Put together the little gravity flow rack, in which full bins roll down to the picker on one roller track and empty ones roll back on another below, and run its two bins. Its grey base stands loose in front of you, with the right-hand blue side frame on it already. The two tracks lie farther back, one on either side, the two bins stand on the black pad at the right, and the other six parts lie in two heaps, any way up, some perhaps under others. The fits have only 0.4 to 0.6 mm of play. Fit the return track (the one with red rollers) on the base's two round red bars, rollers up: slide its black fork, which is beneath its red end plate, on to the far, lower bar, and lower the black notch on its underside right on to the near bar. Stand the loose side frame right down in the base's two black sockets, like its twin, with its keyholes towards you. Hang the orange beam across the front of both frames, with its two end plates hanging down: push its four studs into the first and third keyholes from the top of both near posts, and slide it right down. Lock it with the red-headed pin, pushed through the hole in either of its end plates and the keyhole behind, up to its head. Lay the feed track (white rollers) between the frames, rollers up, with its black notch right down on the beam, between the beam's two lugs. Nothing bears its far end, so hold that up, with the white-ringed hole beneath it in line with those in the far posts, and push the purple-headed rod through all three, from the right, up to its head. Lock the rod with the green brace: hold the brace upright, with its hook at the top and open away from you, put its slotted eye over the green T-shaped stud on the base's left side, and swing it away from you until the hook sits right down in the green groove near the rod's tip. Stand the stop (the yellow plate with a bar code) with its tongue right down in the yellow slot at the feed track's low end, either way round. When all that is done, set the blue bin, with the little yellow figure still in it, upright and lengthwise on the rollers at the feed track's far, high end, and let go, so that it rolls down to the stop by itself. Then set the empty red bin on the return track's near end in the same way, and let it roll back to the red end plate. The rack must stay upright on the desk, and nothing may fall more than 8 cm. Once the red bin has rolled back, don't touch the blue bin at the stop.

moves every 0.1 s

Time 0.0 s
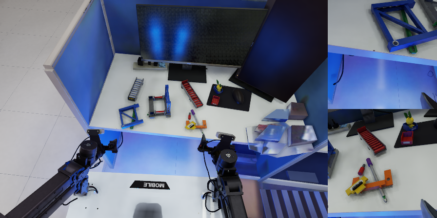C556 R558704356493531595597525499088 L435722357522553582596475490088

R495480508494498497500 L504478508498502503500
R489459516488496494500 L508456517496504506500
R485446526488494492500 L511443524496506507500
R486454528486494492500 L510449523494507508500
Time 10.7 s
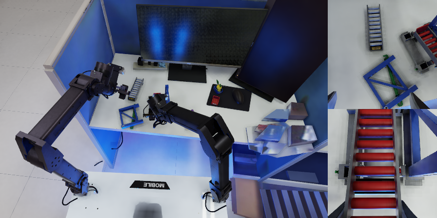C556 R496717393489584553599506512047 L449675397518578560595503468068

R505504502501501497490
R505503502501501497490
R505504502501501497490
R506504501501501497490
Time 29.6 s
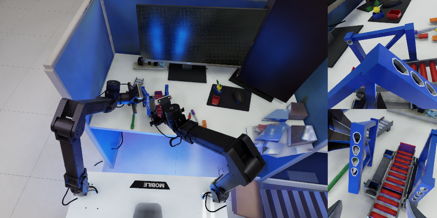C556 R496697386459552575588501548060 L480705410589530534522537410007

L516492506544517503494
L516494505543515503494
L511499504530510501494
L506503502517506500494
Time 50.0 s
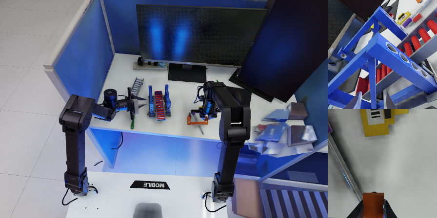C556 R558723389502600498600498502017 L478713409594515529508575434021

hold
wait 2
R485491489494509506490 L497491489489492495500
R471482478488519512490 L494482478479483490500
R459477474484524515490 L495474479475477486500
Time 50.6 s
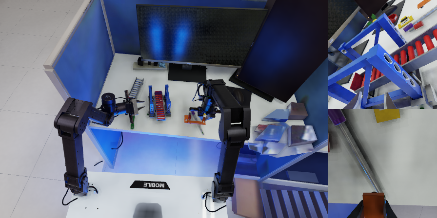C556 R554719386495600493600504492017 L476711404592516536518564426021

R454477475483526516490 L496473484474475485500
R453477479482526516490 L496475487472475485500
R452478481481527516490 L497476488471475486500
R451478483480527515490 L498480488470475486500
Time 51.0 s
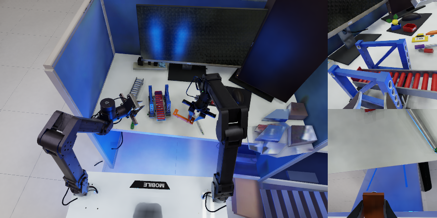C556 R537709380471594480589519459017 L476700396581517557550532419021

R450477486481527516490 L498482488469474486500
R449476489481527516490 L498484490469474486505
R448475491481526516490 L498484491469474486505
R446474494481526516490 L498484492469474486500
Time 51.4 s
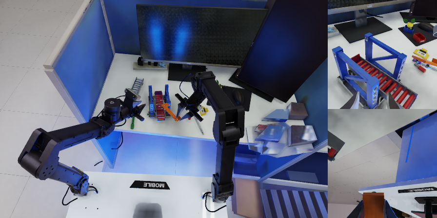C556 R516700377443578475563522425017 L478690390563531571577488437026

R446472497482526517490 L499483492470474487500
R447472501483526516490 L499484493470474487500
R448473504483525516490 L500485493470474487500
R455478506485520514490 L501486494470475487500
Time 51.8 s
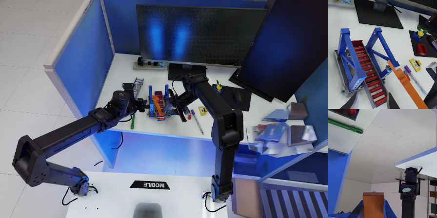C556 R498691378423562483533515407017 L480680387548550572586458473026

R462481508488516512490 L502487495471476488500
R474487507492511508490 L502491497475479491500
R482490505494507506490 L502493499480482493500
R490494502496504504490 L501497500486487495500
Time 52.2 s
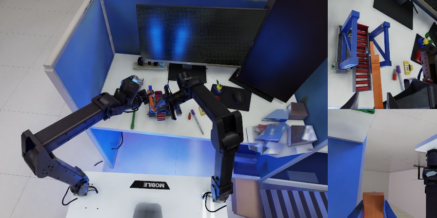C556 R490687380417555489519509402017 L482675387539565566583445505026

R494496500498501503490 L499498500491491497500
R496496499 L498499500496495500500
R497497499
R497497499
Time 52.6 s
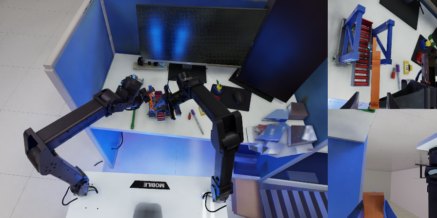C556 R489687381416554489517507402017 L483675386536569563581444515026

R497497499 L498500502
R497498499 L498499502
R498498500 L499499502
hold
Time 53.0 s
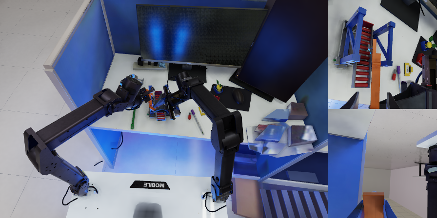C556 R489686380416553489518508402017 L482674387535569563582444515026

hold
hold
hold
L503504506500500501500
L506507510500501503500
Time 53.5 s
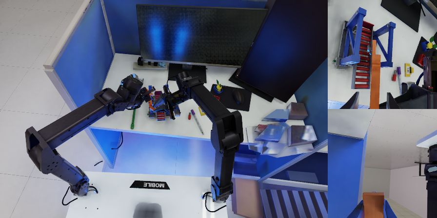C556 R489686381415552489518508402017 L483675388534569564582445516026

L506508511500501504500
L504506509
L502505507
L502504507
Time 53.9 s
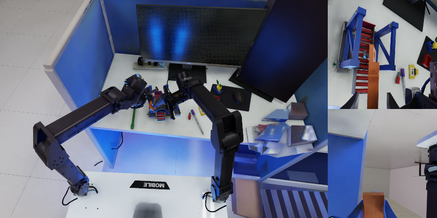C556 R489686381415552489518508402017 L485678391532571563584448516026

L503503507
L503504506
L503504506
L502502505
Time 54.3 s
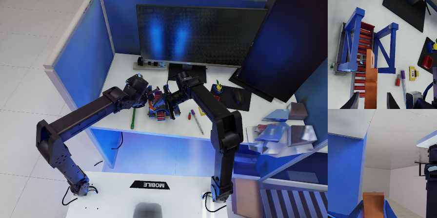C556 R489686381416552489518508402017 L486680393532571563584448515026

L501501503
L501500502501501499475
L500499502501501499475
L500500501500501499488
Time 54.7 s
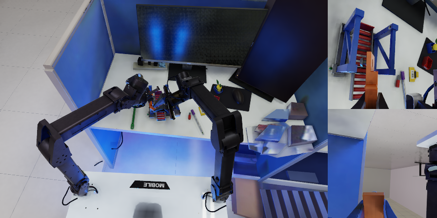C556 R489686381415552489518507402017 L486680393533570563584447515010

L500500500500500500491
L500500500501500500491
L500500500501500500491
hold
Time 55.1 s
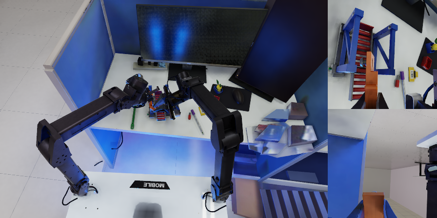C556 R489686381416552489517507402017 L486681393533570563584447515010

hold
hold
hold
R500500499500500500517
R500500499500500500517
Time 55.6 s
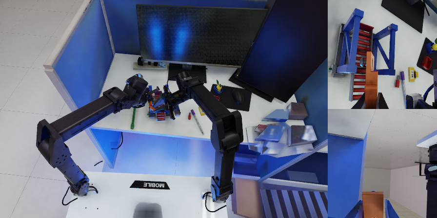C556 R489686381415552489518507402026 L486681393533570564584447515010

R500500500500500500512
hold
hold
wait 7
R512493502
